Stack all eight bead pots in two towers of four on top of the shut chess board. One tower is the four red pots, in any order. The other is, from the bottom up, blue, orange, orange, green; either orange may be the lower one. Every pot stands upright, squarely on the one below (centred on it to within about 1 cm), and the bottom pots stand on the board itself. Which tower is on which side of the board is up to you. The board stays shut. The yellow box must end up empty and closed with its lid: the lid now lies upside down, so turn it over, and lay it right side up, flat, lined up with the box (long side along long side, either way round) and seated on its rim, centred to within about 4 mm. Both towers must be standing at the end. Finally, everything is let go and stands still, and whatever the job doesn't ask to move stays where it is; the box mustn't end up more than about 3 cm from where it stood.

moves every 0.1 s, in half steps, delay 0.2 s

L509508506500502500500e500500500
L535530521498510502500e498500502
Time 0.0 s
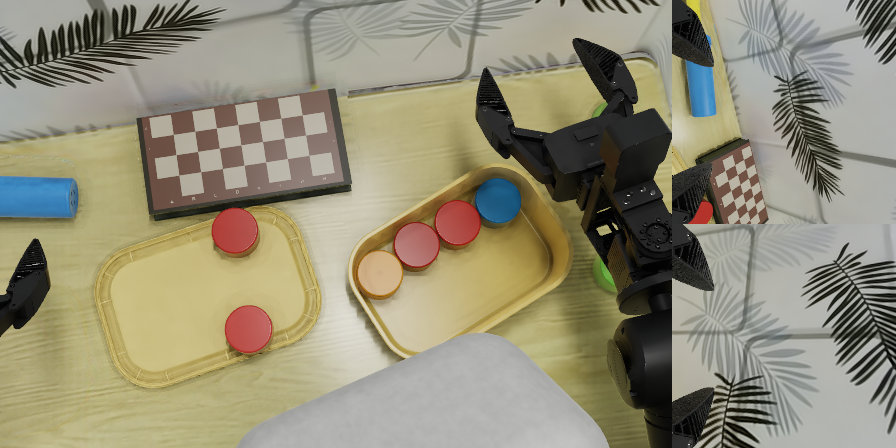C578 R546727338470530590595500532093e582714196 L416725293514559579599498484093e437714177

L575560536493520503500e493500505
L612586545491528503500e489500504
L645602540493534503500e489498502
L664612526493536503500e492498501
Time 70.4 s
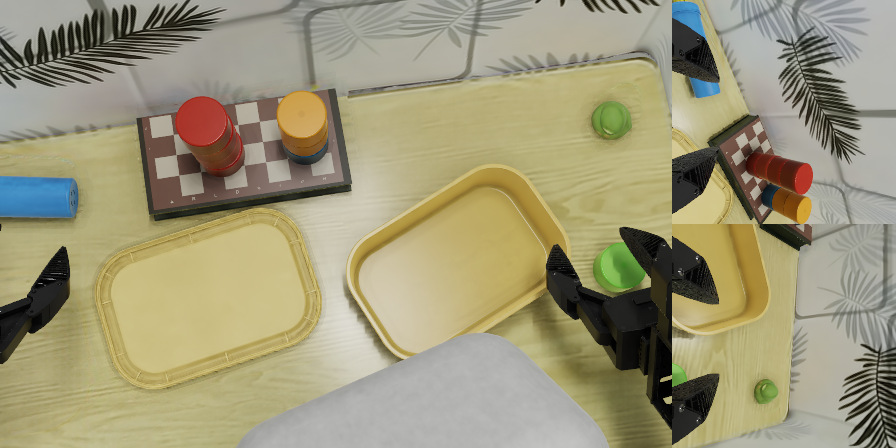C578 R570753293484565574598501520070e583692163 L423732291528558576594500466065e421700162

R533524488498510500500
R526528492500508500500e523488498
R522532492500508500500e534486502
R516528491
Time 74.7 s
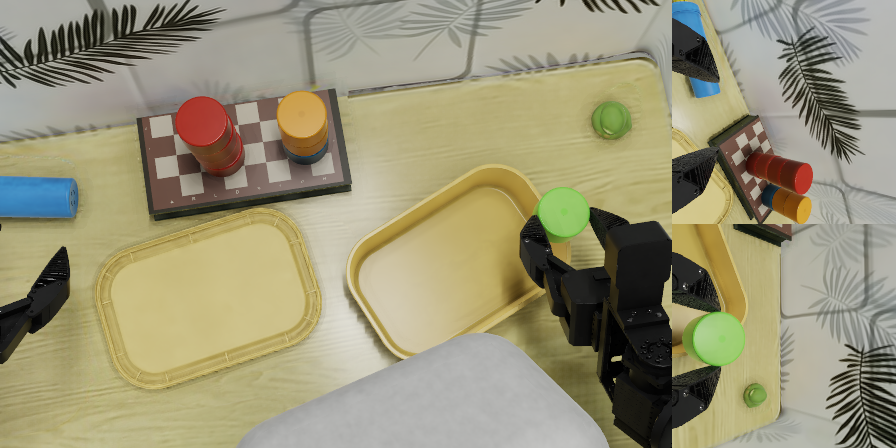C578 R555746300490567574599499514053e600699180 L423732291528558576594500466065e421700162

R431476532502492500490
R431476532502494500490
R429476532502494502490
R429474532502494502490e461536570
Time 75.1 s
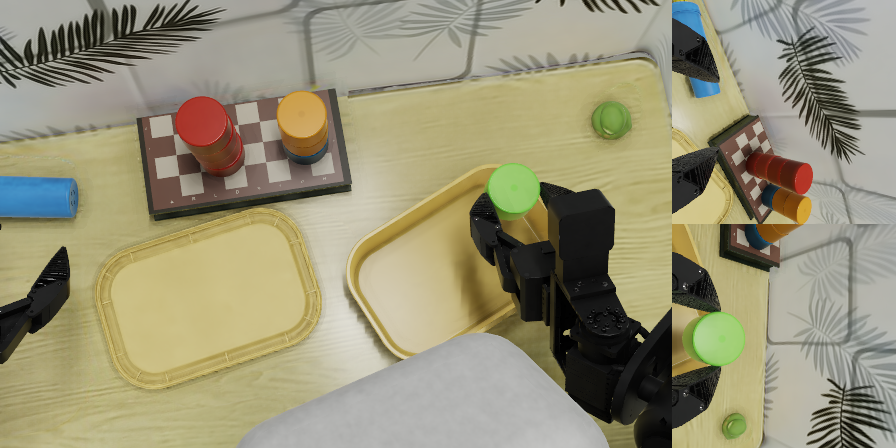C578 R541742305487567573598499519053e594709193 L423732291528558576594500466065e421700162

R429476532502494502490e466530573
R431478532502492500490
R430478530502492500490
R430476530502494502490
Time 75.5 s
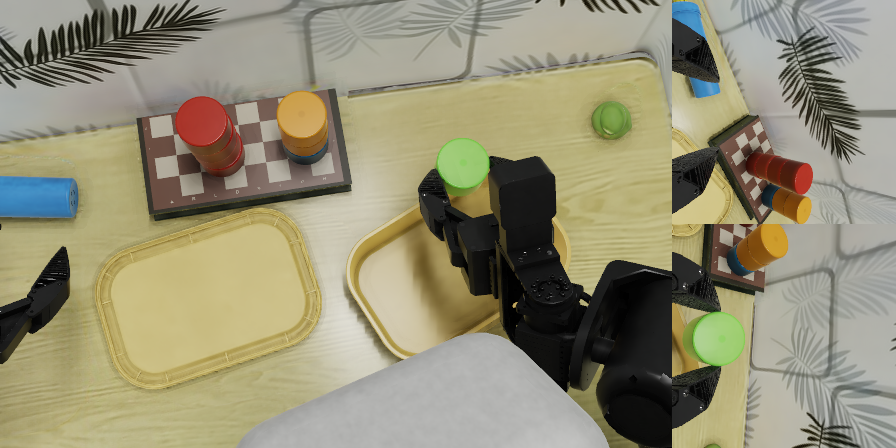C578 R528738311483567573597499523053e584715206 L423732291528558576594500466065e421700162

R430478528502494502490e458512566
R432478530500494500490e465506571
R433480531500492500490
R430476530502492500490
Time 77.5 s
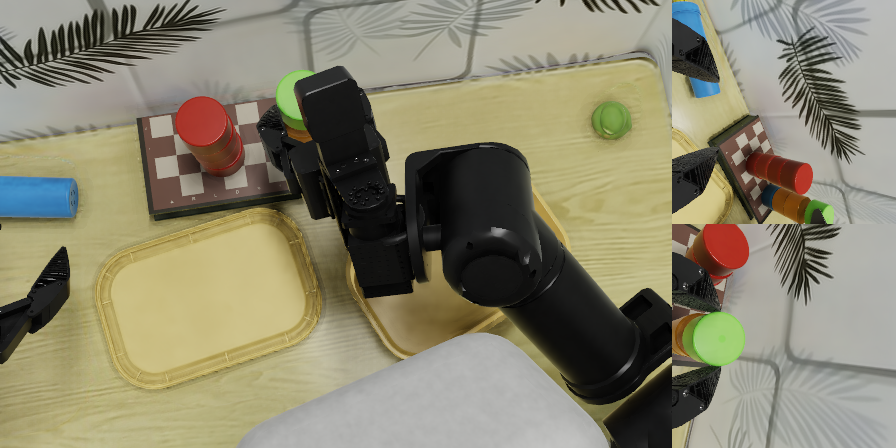C578 R489734326474566570594500534053e571714243 L423732291528558576594500466065e421700162

hold
hold
R500506498
R501512494
R501514492
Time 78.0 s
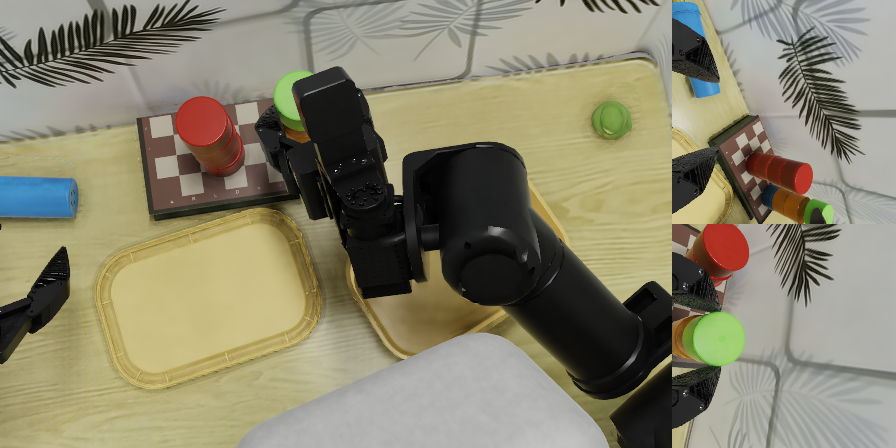C578 R489734327474566571594500534053e573714244 L423732291528558576594500466065e421700162

R501512494e525494511
R500508498e525490517
R502508500
R498504500500498500514
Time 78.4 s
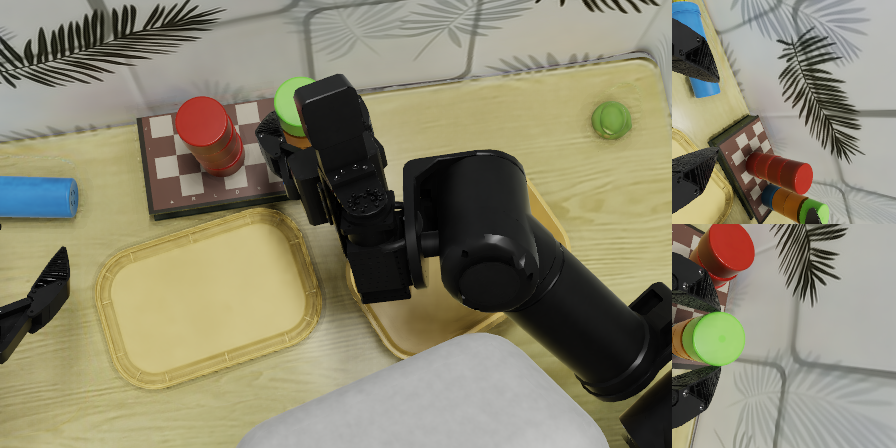C578 R490737326474566571594500534053e575714244 L423732291528558576594500466065e421700162

R498502500500498500514
R502500502500500500511
R500500500500500500505
hold
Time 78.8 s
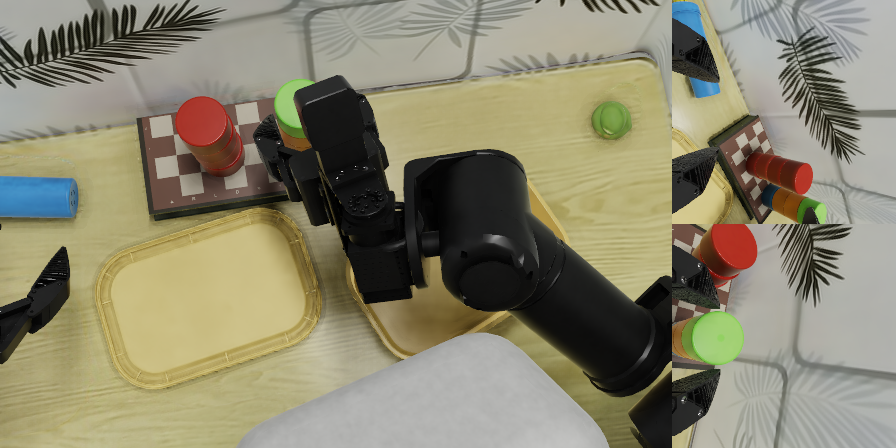C578 R490737326474566570594500535065e576713245 L423732291528558576594500466065e421700162

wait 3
R500478500
R500454500
R499436504
R499436506
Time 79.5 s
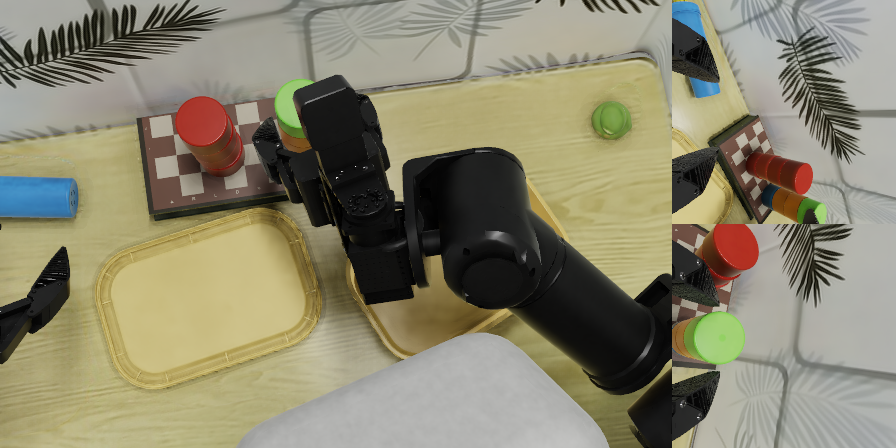C578 R490734325474567570594499535065e575713247 L423732291528558576594500466066e421700162

R499462506e496490522
R499484504e506492513
hold
hold
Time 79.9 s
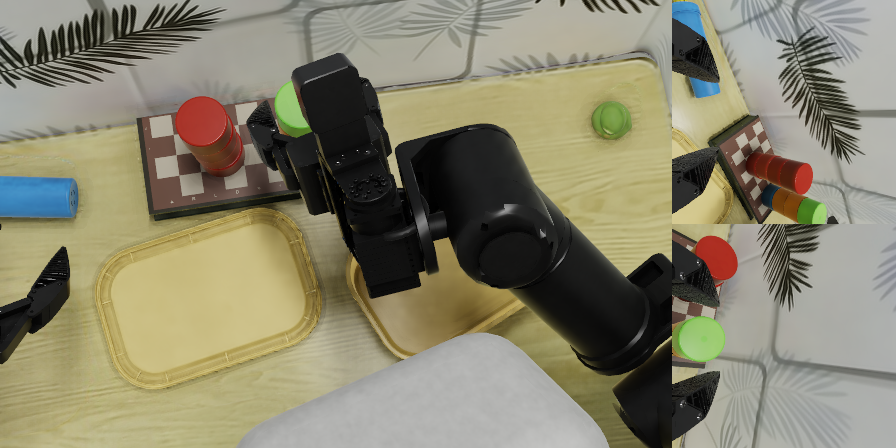C578 R490726326474566570594500535065e573711250 L423732291528558576594500466066e421700162

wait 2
R496472491500494500500 L506492489504510501500
R491444480498488498500 L512482476506520503500
R494442491500490500500 L505490474503516505500
R487476479500480498494e533472541 L505486474503518505494
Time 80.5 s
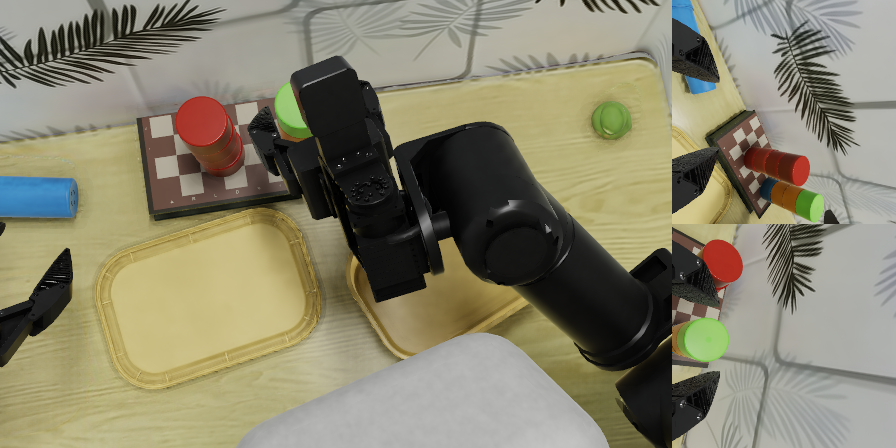C578 R489722323472568568592499539065e574710253 L425730289533556576591502459066e420698160

R485506459499468494494e556468541 L512480468506524503494
R483528446500462490490 L510478465507526505492
R479538445497464491493 L509480463505526505495
R490528468497480493495 L504490476502514502500
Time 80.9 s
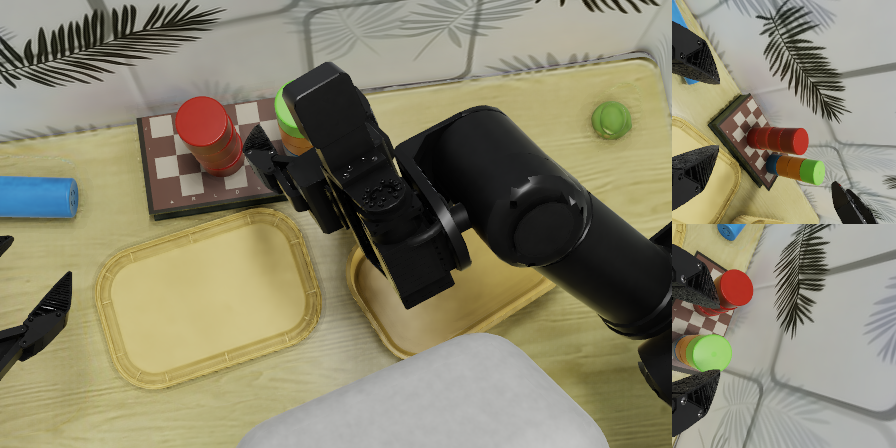C578 R486721315461569561582497557060e579706258 L428726284544554572583506445060e418692155

R491526470499478494493e528484515 L502488478504514503495
R484538454497468493494e534478516 L514480470506522503500
R493528470499478494500 L504488478503514505500
R490528468499478496494 L504488478503516505500
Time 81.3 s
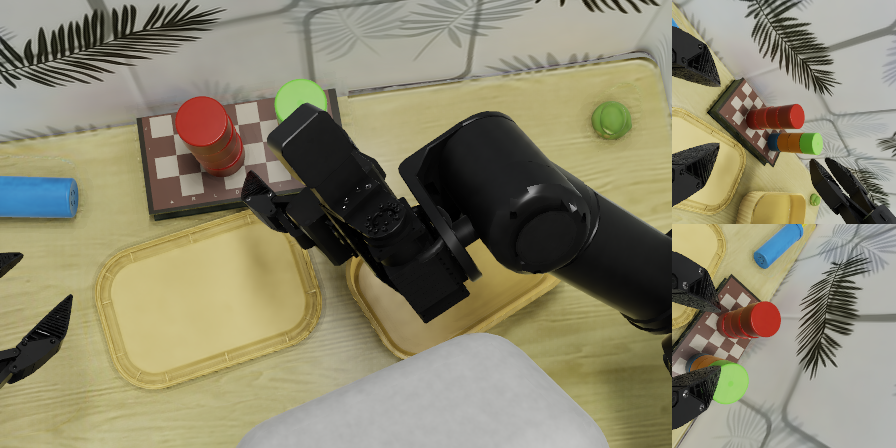C578 R483728307453572550569495572052e583704260 L431722278553552567574509433055e417688152

R484536454497470493495 L511480472506524503500
R492528466499478494500 L504488480504514503500
R489526470499478496493e518478522 L504488480506514503494
R485538457497470493494e519470528 L514480470508522503494
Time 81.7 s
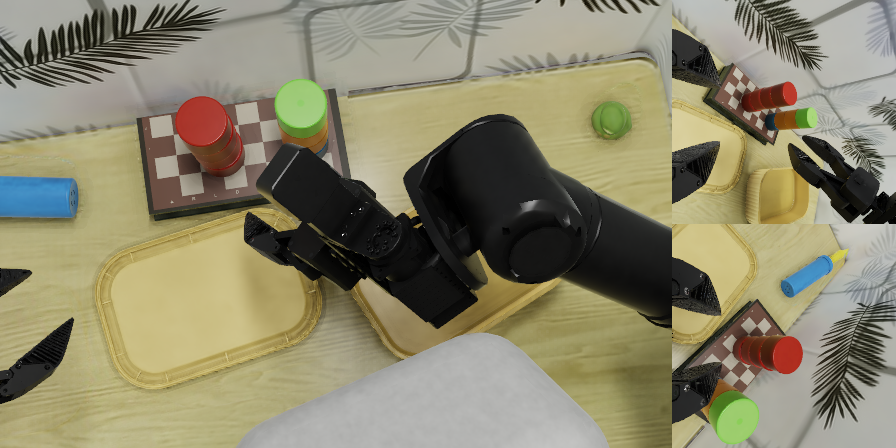C578 R480734299448575541556494582047e586701262 L433719274560552562566513426054e416686150

R492528468499478494500 L506486479504514503495
R490528466499478494494 L506486479504516503495
R486538455497468493495 L512480470506524503500
R492530466499478494500e506478521 L506486481504514503500
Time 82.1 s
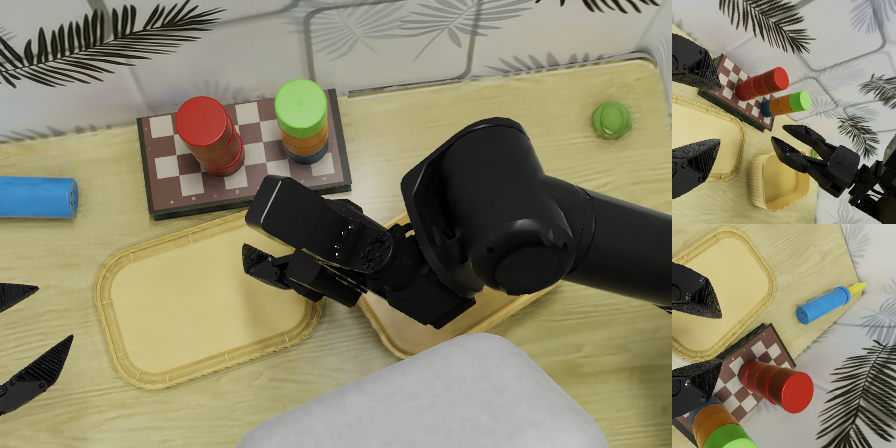C578 R477740292444577530541494591041e588697266 L435715269567550555555517418048e416684149

R493528470499478494493e504474525 L506486481504514503495
R485540457497468493494 L513480472508522503500
R492530468499478494500 L506486481506516503500
R492530466499478494494 L506486481504516503500
